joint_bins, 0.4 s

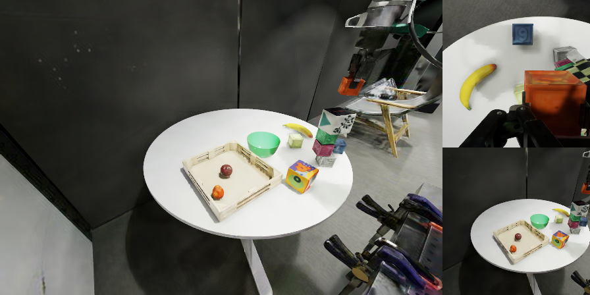R joints -3 8 -27 -116 6 124 -67, 515 -271 316, 4 1 -100, -58 81 -1, 49. Camera 277 484 476, 69 -45 -57, -57 -82 -4

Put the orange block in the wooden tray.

137 119 137 121 123 128 163 25
